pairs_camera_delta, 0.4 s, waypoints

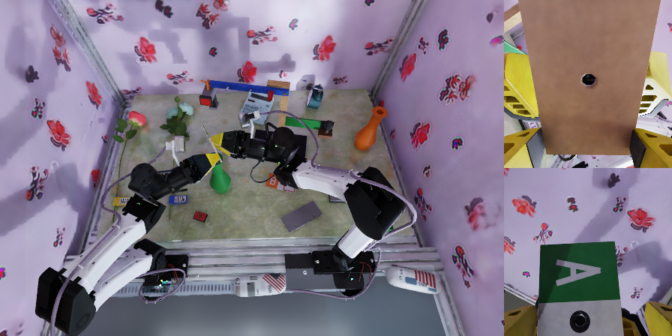R -98 -72 759, -98 -18 -9, -10 3 99, 72. L -101 -26 751, 88 -46 11, 11 -2 -99, 57. Camera 942, -2 -51 -86

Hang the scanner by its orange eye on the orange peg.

R: position x=-3 y=+0 z=-5 rotation rx=+0.8 ry=-0.2 rz=+0.1 grip=+1 | L: position x=+0 y=+0 z=+2 rotation rx=-0.5 ry=-0.2 rz=+0.4 grip=-11
